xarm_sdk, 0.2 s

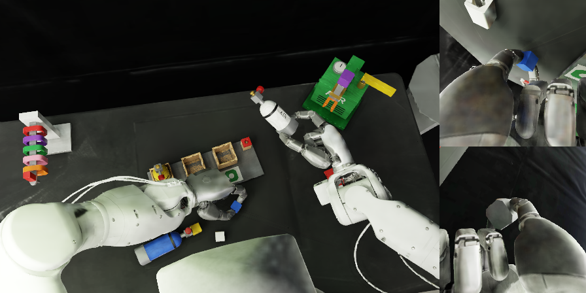R 473 -189 176, 52 82 -24, -76 57 30, 40, tips -55 -70 201, -52 -120 200, -27 -76 100, -7 -79 93, 14 -82 85. L 348 -48 26, -29 -42 -86, 78 -63 4, 19, tips -43 82 193, -44 110 194, -26 77 98, -6 78 94, 16 80 88. Camera 170 25 1028, 32 -6 -94, -18 -98 0
right.set_servo_cartesian([473.4, -189.4, 176.0, 128.5, 67.7, -176.3])
right.set_gripper_position(357)
right.move_thumb(-55.1, -70.1, 200.6)
right.move_index(-52.3, -120.3, 200.2)
right.move_middle(-27.4, -76.1, 99.8)
right.move_ring(-7.0, -78.7, 92.6)
right.move_little(13.9, -82.0, 84.5)
left.set_servo_cartesian([347.6, -48.1, 25.7, 177.5, 30.6, 49.8])
left.set_gripper_position(163)
left.move_thumb(-43.4, 82.0, 192.8)
left.move_index(-43.9, 110.3, 194.3)
left.move_middle(-25.8, 77.2, 98.5)
left.move_ring(-5.5, 78.3, 94.0)
left.move_little(15.9, 80.4, 88.2)

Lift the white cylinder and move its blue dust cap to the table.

right.set_gripper_position(0)
right.move_index(-52.2, -120.1, 200.2)
right.move_little(13.9, -81.9, 84.6)
left.set_servo_cartesian([347.9, -48.1, 18.3, 177.4, 30.6, 49.6])
left.set_gripper_position(0)
left.move_thumb(-43.5, 81.7, 192.9)
left.move_index(-43.8, 110.2, 194.3)
